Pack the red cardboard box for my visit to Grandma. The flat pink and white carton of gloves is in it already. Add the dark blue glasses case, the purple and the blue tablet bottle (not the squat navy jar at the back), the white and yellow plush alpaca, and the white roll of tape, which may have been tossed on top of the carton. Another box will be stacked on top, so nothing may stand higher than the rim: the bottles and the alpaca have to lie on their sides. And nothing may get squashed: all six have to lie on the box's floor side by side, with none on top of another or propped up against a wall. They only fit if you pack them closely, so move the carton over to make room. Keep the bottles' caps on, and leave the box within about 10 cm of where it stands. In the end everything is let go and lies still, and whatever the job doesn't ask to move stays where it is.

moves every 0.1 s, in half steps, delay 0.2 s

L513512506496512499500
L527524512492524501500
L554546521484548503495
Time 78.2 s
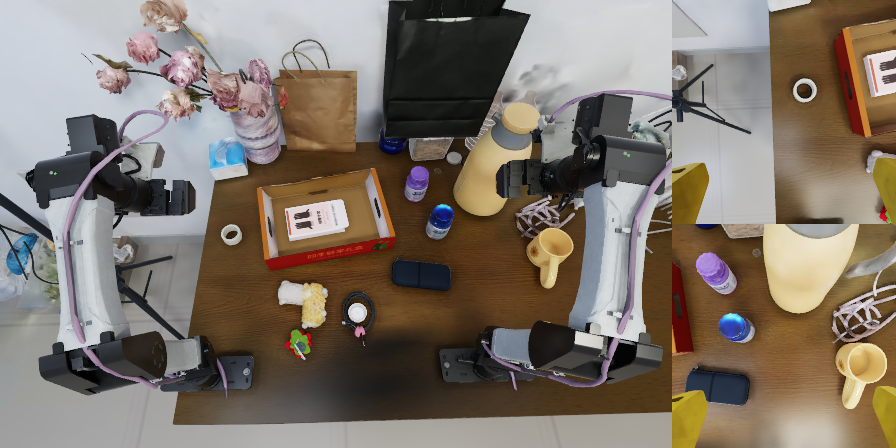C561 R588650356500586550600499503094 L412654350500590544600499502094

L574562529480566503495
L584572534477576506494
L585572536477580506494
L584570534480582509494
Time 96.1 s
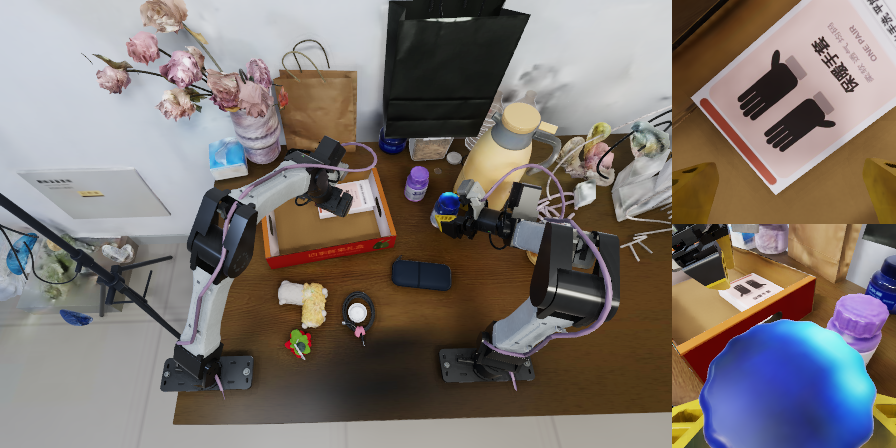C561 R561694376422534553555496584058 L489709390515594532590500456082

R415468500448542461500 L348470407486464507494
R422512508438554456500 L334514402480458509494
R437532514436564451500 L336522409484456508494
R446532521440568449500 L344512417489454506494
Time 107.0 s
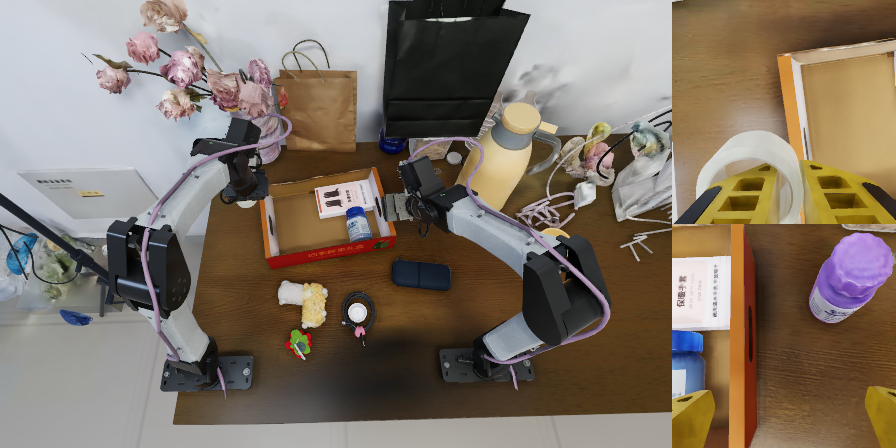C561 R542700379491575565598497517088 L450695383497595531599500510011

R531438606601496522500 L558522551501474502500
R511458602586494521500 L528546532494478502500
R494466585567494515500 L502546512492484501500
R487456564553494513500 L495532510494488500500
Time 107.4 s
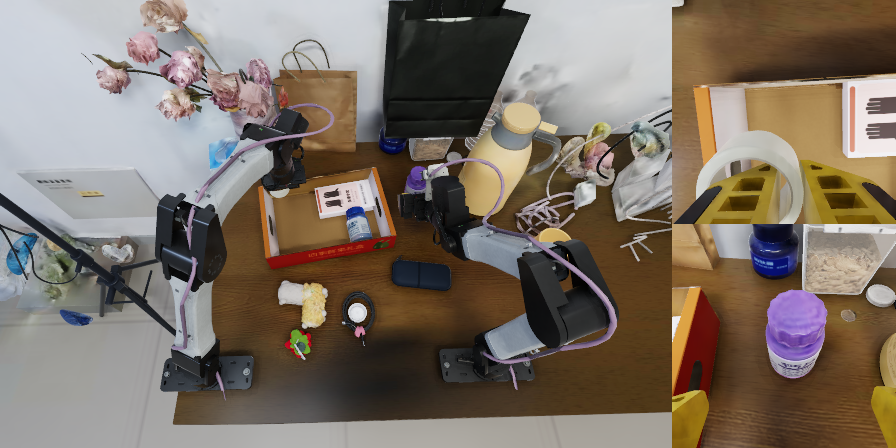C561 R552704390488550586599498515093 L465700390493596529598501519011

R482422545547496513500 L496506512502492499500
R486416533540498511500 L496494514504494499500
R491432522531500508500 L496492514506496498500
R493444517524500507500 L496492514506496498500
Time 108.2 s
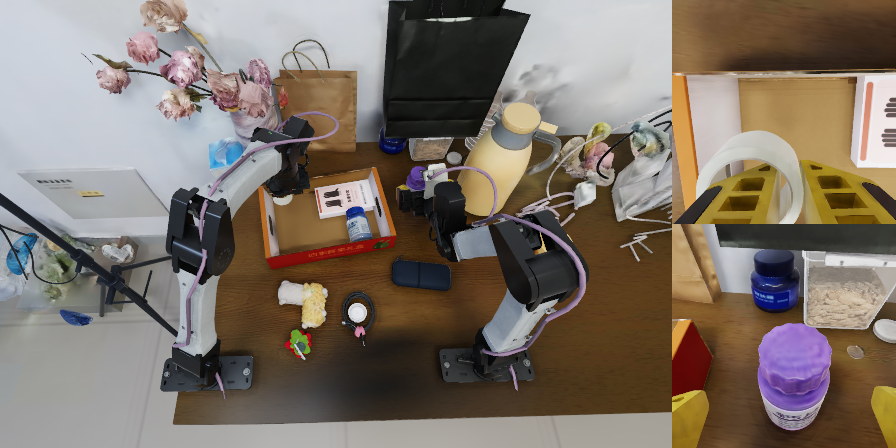C561 R551705396485537592598498517093 L464706390491597524598503522011

R494456513519500506500 L498492511
R496458512519500506500 L500492511
R496458512517500507500 L499492509
R496458512517500507500 L499492509
R496458512517500505500 L499492509
R496458512517500505500 L499492509
R496458512517500505500 L499492509
R496458512517500507500 L499492509
R496458512517500507500 L499492509
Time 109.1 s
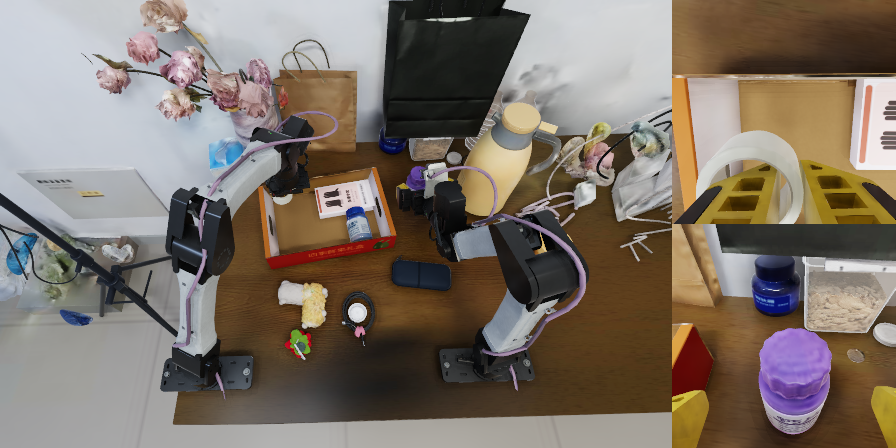C561 R551704396484536592598498517093 L464705390492596525597503523011

R496458512517500507500 L500492506
R498458511517502507500 L500494506
R498458513517502507500 L500494506
R498460511517502505500 L500494506
R498462511517500505500 L500494506
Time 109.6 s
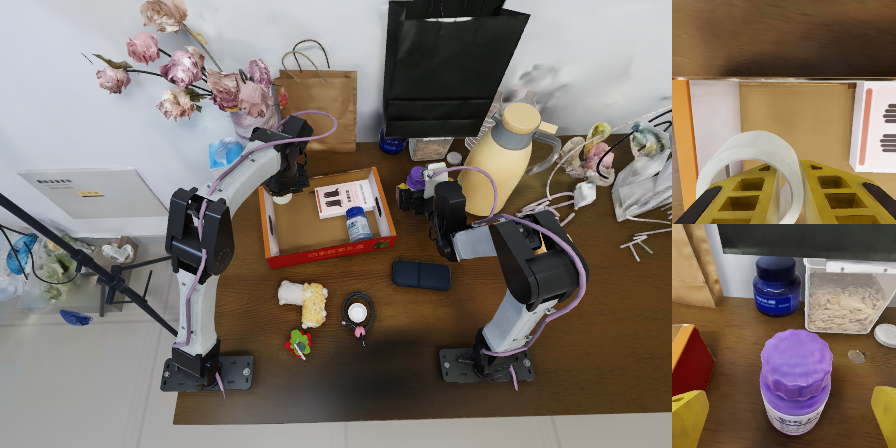C561 R550704396484535592598499518093 L464705391492596525597502523011

R498462511517500505500 L499494504
R498464511515500505500 L501494504
R497464510515502505500 L501494504
R497466510515502505500 L501494504
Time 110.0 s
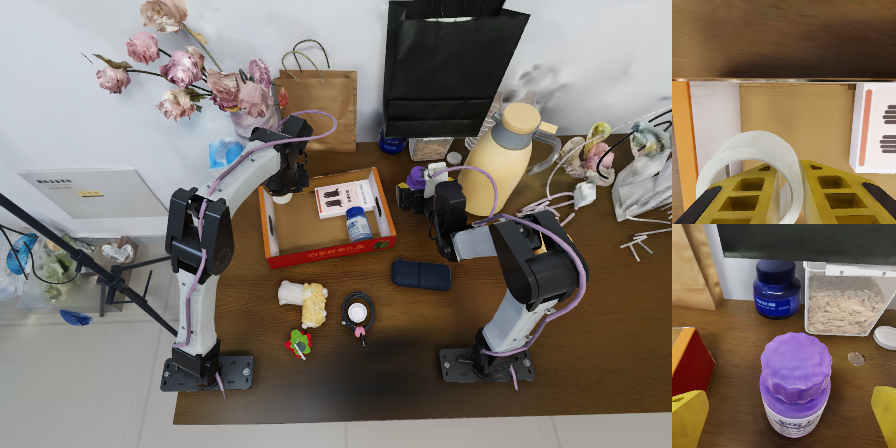C561 R551703396484535592598499518093 L464705391492596525597502523011

R497466510515500505500 L501494504
R495466510515500505500 L501494504
R495466510515500505500 L501494504
R497466510514500504500 L501494504
R497466510514500504500 L501494504
R497466510514500504500 L501494504
R497466510515502505500 L501494504
R497466510515502505500
R496470508512500504500
R496474508510500505500
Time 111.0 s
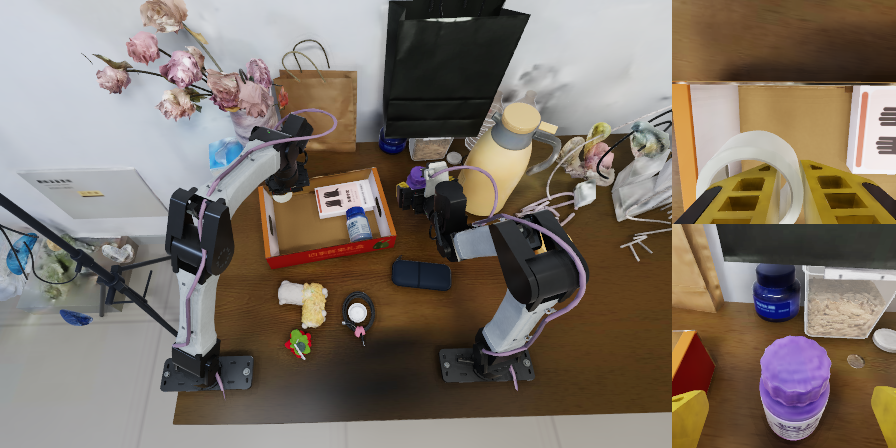C561 R550702397484533593598499518093 L464704392492596527597501523011

R496476506510500503500
R498476505510500503500
R498476507510500503500
R496476506510500503500
R498476507510500503500 L496516501
R498476507510500503500 L493530505498498501500
R498486513510500503500 L487556511
R501498521510500503500 L479582514496496501500
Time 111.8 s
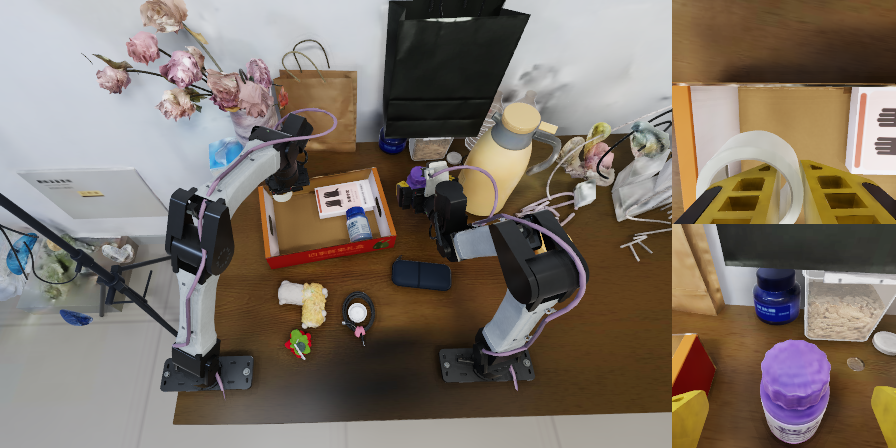C561 R550702397484533593598499518093 L464704392493596527597501524011

R502518531510502503500 L474594511494496502500
R501524538510500503500 L477584512
R497512535512500504500 L485560512
R495496534515500505500 L491544510
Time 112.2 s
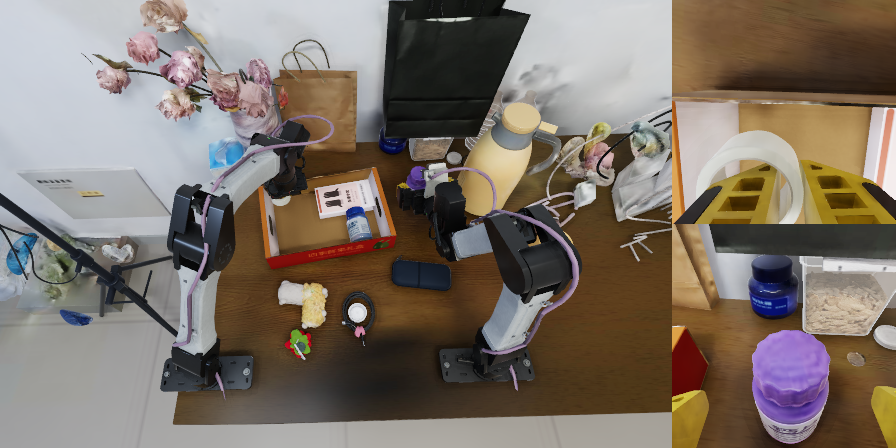C561 R551709399485535592599499517093 L461715394491596525596502527011

R492486532517500505500 L492540507
R492488531517500505500 L490542501
R494492525514500504500 L489542500
R495492521512500504500 L490540497
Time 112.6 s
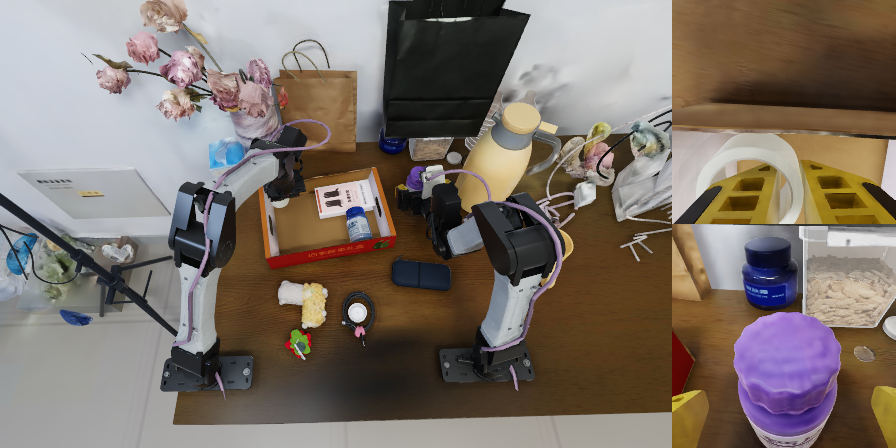C561 R551713402484534593599499517093 L460718396491596527596501528011

R495488521512500504500 L492536496
R495486523514500504500 L494536494496504501500
R495490521512500504500 L493536492496504501500
R496490518511500502500 L493534492496504501500
